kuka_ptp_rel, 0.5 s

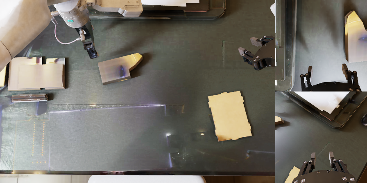R joints 96 80 -119 -112 78 23 7, 453 -229 143, 54 46 -70, 65 -76 -1, 32. L joints -76 25 93 -62 -15 45 -65, 512 152 48, 2 -9 -100, -98 -21 0, 70. Camera 151 15 856, 27 2 -96, 1 -100 -2

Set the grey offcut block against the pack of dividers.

R: GRIP(32.2)
L: PTP_REL {A1 2.86, A2 1.79, A3 -3.01, A4 -13.27, A5 -2.19, A6 13.29, A7 6.08}
L: GRIP(70.6)
